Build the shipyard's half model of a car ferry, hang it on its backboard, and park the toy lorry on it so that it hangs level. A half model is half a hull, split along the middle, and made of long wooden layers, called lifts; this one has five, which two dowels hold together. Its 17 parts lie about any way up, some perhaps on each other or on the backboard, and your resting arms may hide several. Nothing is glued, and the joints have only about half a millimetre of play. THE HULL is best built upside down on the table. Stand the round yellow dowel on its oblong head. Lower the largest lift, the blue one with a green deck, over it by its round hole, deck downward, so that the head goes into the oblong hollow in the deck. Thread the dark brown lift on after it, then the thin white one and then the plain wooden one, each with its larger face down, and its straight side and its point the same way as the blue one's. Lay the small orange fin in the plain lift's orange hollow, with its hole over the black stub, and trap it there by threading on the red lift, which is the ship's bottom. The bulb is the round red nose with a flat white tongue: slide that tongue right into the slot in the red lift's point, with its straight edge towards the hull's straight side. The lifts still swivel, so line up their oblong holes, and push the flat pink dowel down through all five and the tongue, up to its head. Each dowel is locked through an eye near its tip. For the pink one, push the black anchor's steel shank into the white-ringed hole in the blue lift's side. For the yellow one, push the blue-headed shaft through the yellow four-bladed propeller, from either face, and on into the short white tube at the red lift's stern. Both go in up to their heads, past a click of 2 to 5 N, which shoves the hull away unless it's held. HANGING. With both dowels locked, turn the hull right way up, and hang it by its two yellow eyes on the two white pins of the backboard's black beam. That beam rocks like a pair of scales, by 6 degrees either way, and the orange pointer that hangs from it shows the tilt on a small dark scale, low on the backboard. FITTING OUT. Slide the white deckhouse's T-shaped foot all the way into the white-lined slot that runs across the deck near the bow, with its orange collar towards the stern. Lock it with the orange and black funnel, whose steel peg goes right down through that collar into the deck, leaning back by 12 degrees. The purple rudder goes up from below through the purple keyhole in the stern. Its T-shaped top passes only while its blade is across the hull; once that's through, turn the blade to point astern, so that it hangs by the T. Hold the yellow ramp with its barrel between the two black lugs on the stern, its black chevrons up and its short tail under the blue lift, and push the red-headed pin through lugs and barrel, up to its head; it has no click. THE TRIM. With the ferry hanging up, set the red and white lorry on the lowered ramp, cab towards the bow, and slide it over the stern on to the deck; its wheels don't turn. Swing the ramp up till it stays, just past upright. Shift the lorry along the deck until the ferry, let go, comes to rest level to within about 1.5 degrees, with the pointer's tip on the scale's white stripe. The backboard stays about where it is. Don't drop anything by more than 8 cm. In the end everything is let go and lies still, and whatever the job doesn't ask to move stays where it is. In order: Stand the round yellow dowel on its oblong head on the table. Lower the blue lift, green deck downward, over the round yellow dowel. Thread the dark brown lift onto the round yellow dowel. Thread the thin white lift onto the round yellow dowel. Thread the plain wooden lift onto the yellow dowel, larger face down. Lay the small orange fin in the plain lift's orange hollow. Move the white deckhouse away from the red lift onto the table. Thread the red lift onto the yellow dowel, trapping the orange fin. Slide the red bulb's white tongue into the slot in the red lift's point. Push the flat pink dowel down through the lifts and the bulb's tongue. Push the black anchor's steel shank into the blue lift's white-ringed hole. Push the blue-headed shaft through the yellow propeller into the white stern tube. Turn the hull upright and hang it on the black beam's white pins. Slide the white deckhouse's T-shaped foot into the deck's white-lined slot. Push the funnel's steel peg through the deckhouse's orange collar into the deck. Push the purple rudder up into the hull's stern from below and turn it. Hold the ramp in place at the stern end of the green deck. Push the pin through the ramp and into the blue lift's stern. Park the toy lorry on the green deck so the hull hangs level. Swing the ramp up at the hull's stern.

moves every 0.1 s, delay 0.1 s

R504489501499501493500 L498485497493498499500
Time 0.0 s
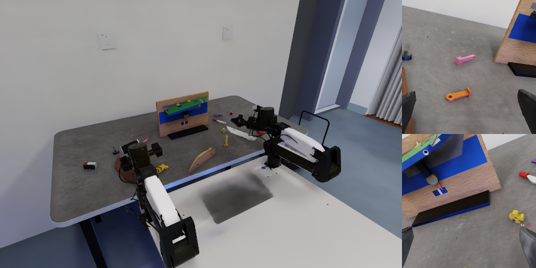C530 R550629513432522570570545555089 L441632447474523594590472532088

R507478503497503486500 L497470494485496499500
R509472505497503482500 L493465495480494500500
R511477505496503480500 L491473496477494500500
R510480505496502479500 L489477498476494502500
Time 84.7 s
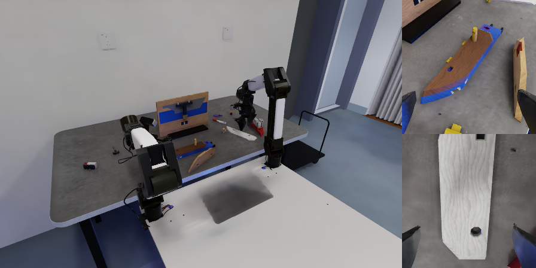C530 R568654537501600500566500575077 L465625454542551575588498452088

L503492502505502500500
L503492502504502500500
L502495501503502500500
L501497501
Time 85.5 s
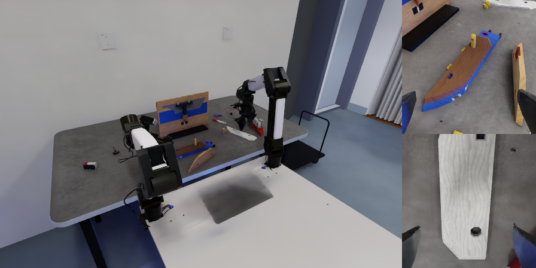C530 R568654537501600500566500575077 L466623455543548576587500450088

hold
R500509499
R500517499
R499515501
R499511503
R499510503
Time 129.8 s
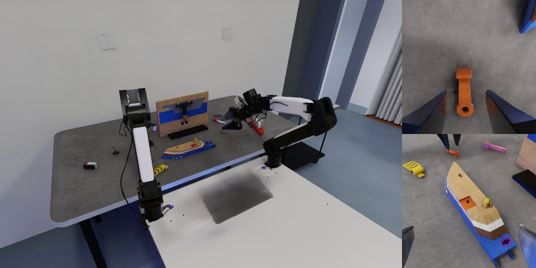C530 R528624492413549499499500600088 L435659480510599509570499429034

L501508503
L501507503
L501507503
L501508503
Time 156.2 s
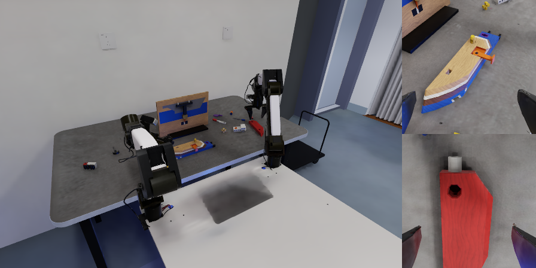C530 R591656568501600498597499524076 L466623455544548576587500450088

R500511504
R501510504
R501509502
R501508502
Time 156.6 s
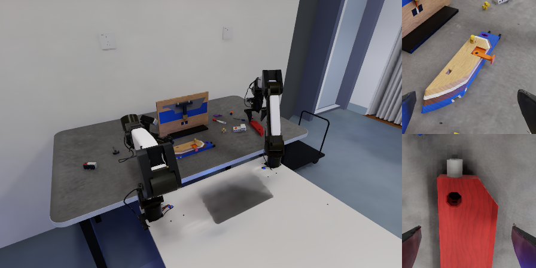C530 R591660569501600499597500524076 L466623455544548576587500450088

R501507502
R501507501
R500506501
R500507502
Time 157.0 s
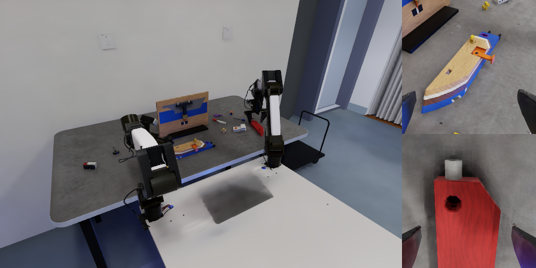C530 R591662569501600500597500524076 L466623455544548576587500450088

R500507502
R500504502
hold
R500500501501500500460
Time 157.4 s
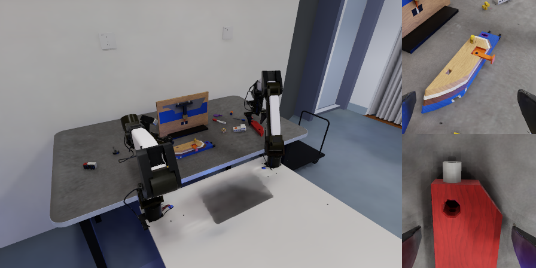C530 R591664569501600500597500524076 L466623455544548576587500450088

R500500501501500500460
R500500501501500500460
R500499501501500500460
R500499501501500500460
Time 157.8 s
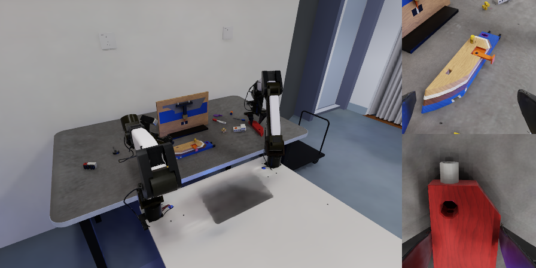C530 R591664569501600500597499524054 L466623455544548576587500450088

R500500501501500500460
hold
hold
hold
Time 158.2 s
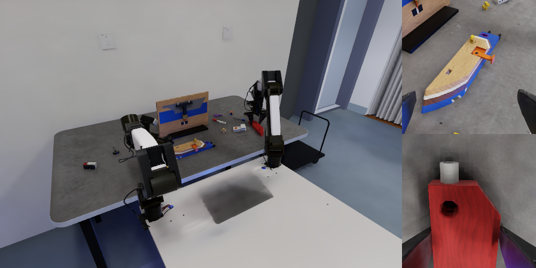C530 R591664569501600500597499524054 L466623455544548576587500450088

hold
R500488501
R500477501
R484469494499504500490
R469468487498509500490
R462476483497511500490
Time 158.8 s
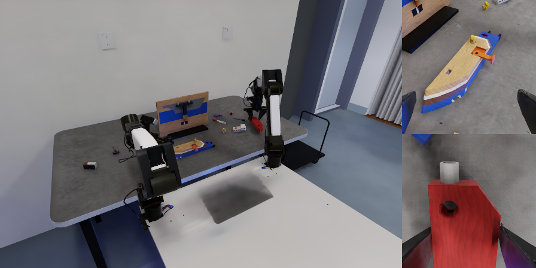C530 R585655569500600502598499521054 L466623455544548576587500450088

R465482482497512500490
R470485482498512500490
R483489488499508499490
R483490486498508499490
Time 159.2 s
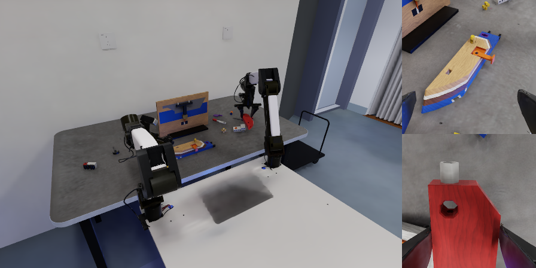C530 R572649564499600502599501510054 L466623455544548576587500450088

R478489482498510499490
R471486479498511499490
R482490486499508499490
R485490484498509499490
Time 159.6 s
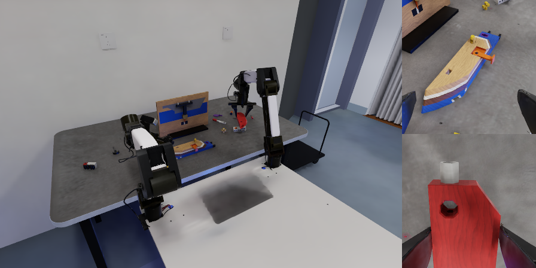C530 R563646559499600501600501501054 L466623455544548576587500450088

R481488480499511499490
R473486475499511499490
R484491483499508498490
R487492483498509498490
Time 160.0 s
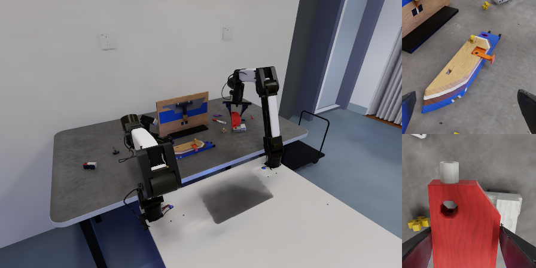C530 R554642552498600501600502490054 L466623455544548576587500450088

R483491479498511498490
R475489474499512498490
R486492482499509498490
R488495482499510498490
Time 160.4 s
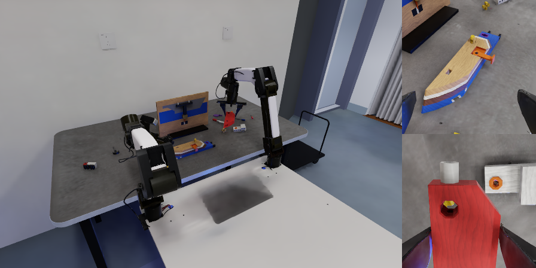C530 R545639545498600500598502480054 L466623455544548576587500450088

R484494478499512498490
R476493472499513498490
R487495482499509498490
R489497482499510498490
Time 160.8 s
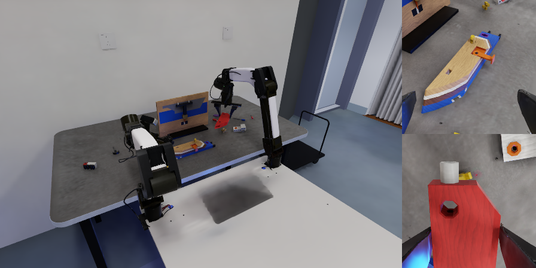C530 R537638538498600500595502469054 L466623455544548576587500450088

R484498478500512498490
R476497472500513498490
R487498483500510498490
R489500484500511497490
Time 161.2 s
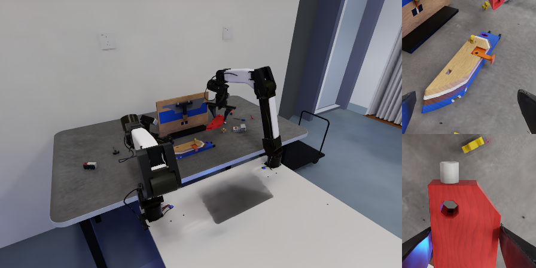C530 R529638530498600499591501458054 L466623455544548576587500450088

R485501480500512498490
R478502473500513498490
R488501483500510498490
R489503483500510498490
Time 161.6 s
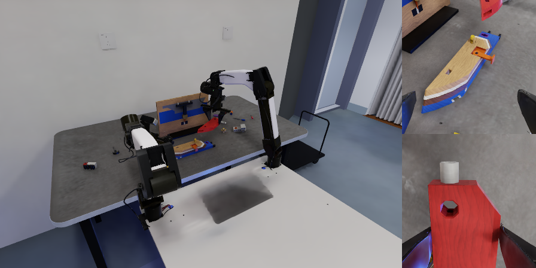C530 R521638522498600499585501447054 L466623455544548576587500450088

R485506479500511498490
R479507472500512498490
R489505484500510497490
R491505484500510497490
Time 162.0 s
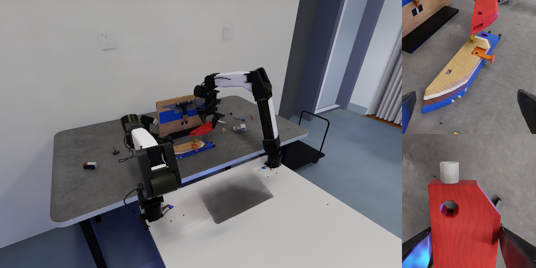C530 R513640513498600499578501438054 L466623455544548576587500450088

R488505478501512498490
R482506470501512498490
R491505482501509498490
R494505483501510497490
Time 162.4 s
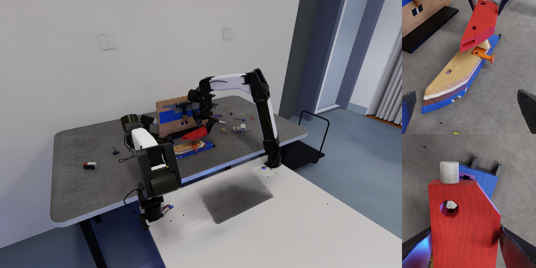C530 R507642504497600499571501429054 L466623455544548576587500450088

R492505477501512497490
R489506470500512498490
R494505481500509498490
R497504486501508498490
